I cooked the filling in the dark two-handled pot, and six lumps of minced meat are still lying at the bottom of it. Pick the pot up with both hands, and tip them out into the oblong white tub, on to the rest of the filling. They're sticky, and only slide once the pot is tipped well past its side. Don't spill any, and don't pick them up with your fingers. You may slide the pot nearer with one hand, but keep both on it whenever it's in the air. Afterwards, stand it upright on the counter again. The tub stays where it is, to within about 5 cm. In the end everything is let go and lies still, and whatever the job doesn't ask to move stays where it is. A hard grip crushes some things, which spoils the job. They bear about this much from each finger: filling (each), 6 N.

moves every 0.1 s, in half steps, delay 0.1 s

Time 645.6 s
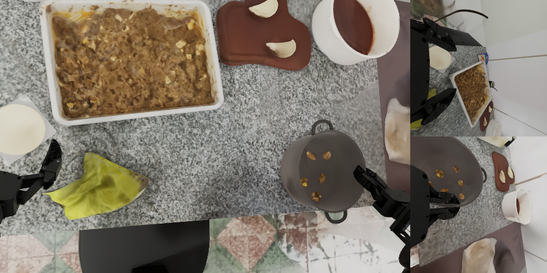C571 R675690251496579561600508496007e641646145 L468664267519558580598498479106e477652146

R412494526502478499494
R407494529502476499494
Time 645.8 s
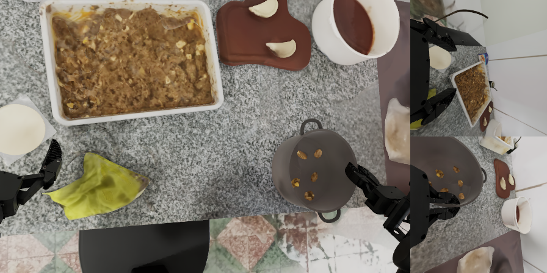C571 R666690253491579560600508503007e641646145 L468664267519558580598498479106e477652146

R410494529502476499494
R410494529502476499494e525492510
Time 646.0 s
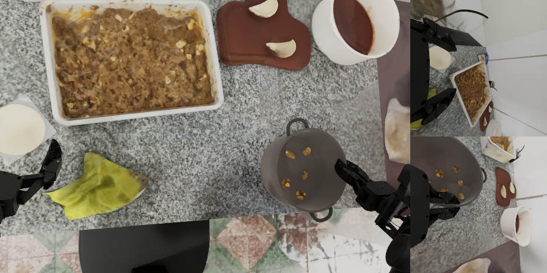C571 R657690255487579560599508511007e642646145 L468664267519558580598498479106e477652146

R411494531502474499494e530492516
R411494529502472499494
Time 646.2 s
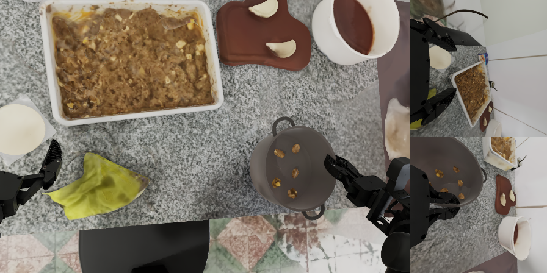C571 R646690259480579558597508522007e645645147 L468664267519558580598498479106e477652146

R411496529502472499494
R410496529502470499494
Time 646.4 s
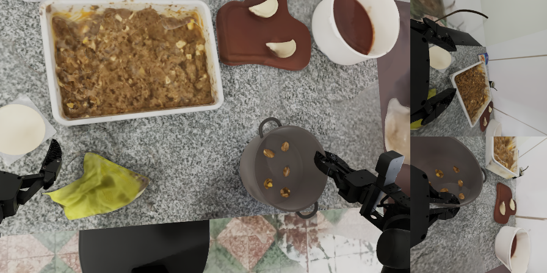C571 R637690261475579556595508531007e647645150 L468664267519558580598498479106e477652146

R411496529500470500494
R412496526500470500494
